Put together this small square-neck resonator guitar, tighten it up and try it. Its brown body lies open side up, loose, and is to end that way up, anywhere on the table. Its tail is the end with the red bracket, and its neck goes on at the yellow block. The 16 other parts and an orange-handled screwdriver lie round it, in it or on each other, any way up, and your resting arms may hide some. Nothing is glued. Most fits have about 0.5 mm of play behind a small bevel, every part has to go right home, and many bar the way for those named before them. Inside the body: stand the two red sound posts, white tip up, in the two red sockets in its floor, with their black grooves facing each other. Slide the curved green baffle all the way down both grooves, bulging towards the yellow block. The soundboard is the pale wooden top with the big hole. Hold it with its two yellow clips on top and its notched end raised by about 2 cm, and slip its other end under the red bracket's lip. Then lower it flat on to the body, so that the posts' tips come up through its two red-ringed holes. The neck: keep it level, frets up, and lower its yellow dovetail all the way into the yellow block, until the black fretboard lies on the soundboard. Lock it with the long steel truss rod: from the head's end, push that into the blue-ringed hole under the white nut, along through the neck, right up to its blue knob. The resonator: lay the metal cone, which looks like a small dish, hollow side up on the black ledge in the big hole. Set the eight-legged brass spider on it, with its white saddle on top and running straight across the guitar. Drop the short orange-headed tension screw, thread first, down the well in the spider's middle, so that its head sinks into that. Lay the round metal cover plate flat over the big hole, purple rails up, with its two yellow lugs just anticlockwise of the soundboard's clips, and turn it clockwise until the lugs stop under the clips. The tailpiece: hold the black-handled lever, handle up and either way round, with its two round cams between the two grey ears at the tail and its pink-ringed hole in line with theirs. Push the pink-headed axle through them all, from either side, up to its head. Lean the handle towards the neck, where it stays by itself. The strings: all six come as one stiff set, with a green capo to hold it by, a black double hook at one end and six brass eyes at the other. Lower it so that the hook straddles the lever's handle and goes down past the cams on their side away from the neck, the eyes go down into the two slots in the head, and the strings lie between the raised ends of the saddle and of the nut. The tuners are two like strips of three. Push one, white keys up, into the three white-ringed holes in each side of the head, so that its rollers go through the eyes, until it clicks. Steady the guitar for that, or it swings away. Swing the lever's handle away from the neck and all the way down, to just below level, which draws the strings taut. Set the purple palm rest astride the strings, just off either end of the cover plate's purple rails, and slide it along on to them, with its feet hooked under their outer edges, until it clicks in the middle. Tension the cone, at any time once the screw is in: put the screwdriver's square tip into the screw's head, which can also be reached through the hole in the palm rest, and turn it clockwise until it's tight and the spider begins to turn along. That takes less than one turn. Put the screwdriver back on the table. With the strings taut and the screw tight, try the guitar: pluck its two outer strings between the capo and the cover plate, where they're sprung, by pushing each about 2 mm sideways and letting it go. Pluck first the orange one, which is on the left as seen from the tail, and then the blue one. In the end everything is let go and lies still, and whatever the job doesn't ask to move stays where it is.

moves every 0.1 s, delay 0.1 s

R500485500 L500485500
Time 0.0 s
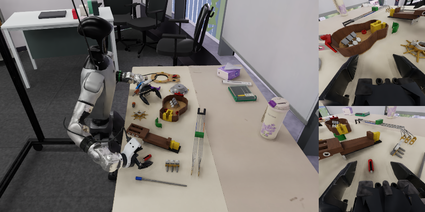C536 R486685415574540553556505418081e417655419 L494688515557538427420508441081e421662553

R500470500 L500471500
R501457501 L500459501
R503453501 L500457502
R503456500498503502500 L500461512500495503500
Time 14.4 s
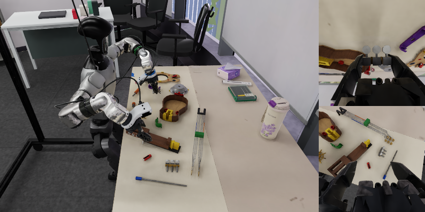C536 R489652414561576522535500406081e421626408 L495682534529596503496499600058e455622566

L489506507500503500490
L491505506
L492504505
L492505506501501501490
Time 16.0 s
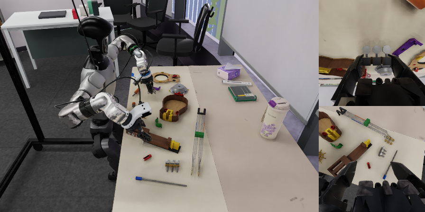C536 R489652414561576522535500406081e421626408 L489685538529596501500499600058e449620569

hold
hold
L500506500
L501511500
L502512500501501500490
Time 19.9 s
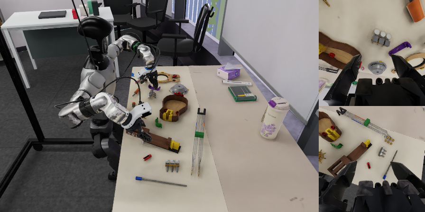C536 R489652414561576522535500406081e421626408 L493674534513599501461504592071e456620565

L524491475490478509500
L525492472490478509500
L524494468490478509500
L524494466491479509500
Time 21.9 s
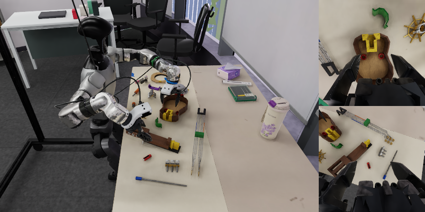C536 R489652414561576522535500406081e421626408 L512678492490597477408500540071e481626532

L503497489499497500500
L503497490
L503496493
L503495496
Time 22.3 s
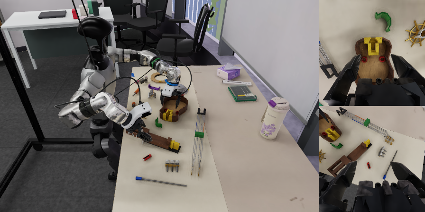C536 R489652414561576522535500406081e421626408 L512679489489597477407498538071e481626530

L503494497
L502494496
L502494496
L501496497
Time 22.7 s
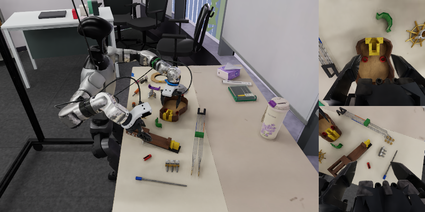C536 R489652414561576522535500406081e421626408 L512678489490597477407499538071e481626529

L501498498
hold
hold
hold
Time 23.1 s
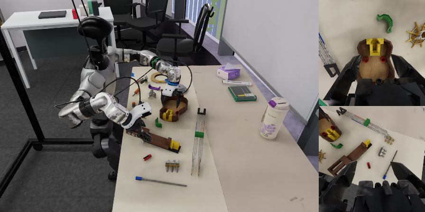C536 R489652414561576522535500406081e421626408 L512677489490597476407500538071e481626529

hold
L500500500500499500475
L500500500500499500475
L500500500500499500485
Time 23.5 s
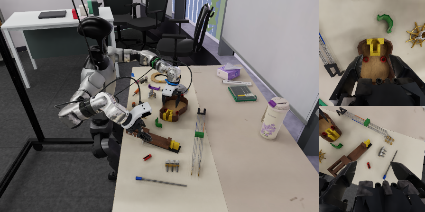C536 R489652414561576522535500406081e421626408 L513677489490597476407500537048e481626529

hold
hold
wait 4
L499508498
L498514496
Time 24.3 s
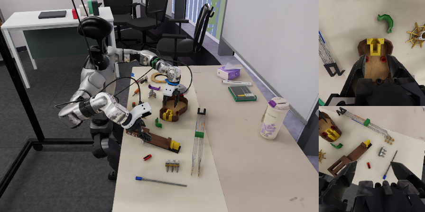C536 R489652414561576522535500406081e421626408 L513677488491597476407500537046e481626529

L498516496
L499517499
L499515500
L499514500
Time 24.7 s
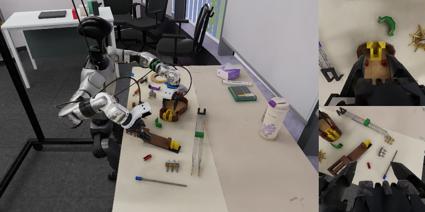C536 R489652414561576522535500406081e421626408 L512682486490596475407500537046e481628527

L499513500
L499510501
L499510501
L499511501
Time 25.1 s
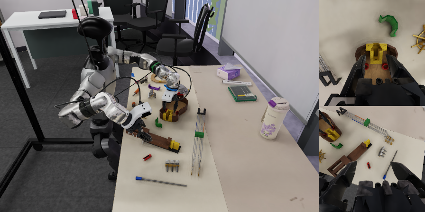C536 R489652414561576522535500406081e421626408 L512684485491596475407501537046e481630526

L498512501
L499510502
L499507502
L499505502
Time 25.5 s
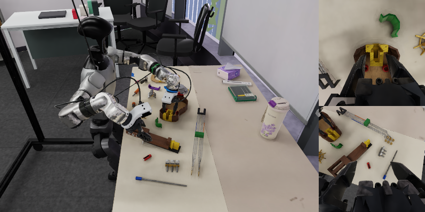C536 R489652414561576522535500406081e421626408 L512686485491596475407501536046e481631526

L499504502
L499504502
L499504502
L499504502
L499502501
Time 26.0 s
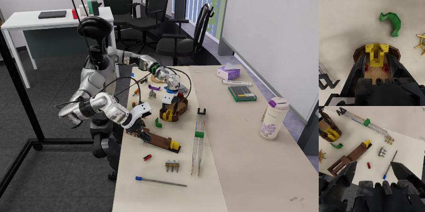C536 R489652414561576522535500406081e421626408 L511687485491596475407500537046e481631526

hold
hold
hold
L500500500500500500469
L500500500500500500469
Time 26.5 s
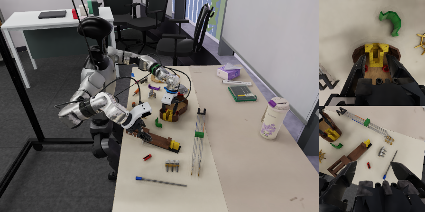C536 R489652414561576522535500406081e421626408 L511687486490597476407500537034e481631526

L500500500500500500481
L500500500500500500486
L500500500500500500486
L500500500500500500486
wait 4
L492500501500501500490
L483500502500503500490
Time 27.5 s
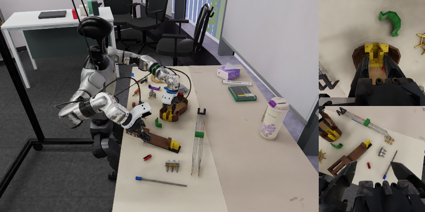C536 R489652414561576522535500406081e421626408 L511687486491597476407500537030e481631527

L478500502500504500490
L478500501500503501490
L481500499500503501490
L487500499
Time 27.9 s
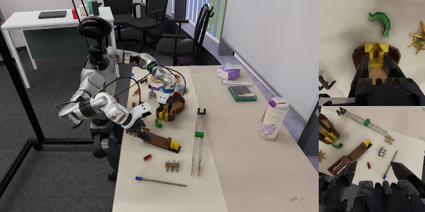C536 R489652414561576522535500406081e421626408 L505687487491597477408501540030e480631531

L489500499
L490500499
L489500500499501502490
L489500500
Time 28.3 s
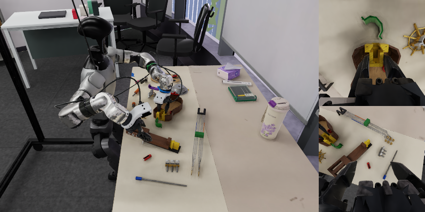C536 R489652414561576522535500406081e421626408 L502687487491597477409501542030e480631533

L489500500499501501490
L490500500
L493500499
L496500499
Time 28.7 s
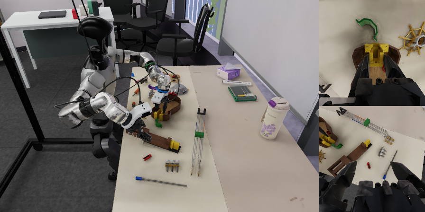C536 R489652414561576522535500406081e421626408 L500687487490597477410501543030e480631534

L497500499
L497500499
L497500499
L498500499
